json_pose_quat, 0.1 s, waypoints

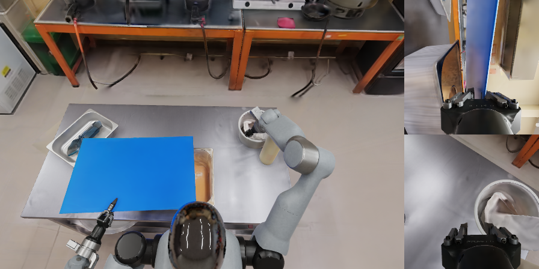R 625 -252 205, 37 15 -92, 57 -81 10, 38. L 224 389 235, 95 -31 -2, 2 -1 100, 13. Camera -94 -15 1304, 54 2 -84, 2 -100 0
{"right": {"position": [0.625, -0.252, 0.205], "rotation": [0.011, -0.930, -0.305, -0.204], "gripper": 0.038}, "left": {"position": [0.224, 0.389, 0.235], "rotation": [0.566, 0.580, 0.417, 0.412], "gripper": 0.013}}

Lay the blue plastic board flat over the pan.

{"right": {"rotation": [0.011, -0.930, -0.305, -0.205]}, "left": {"position": [0.226, 0.385, 0.241], "rotation": [0.573, 0.574, 0.413, 0.415], "gripper": 0.000}}
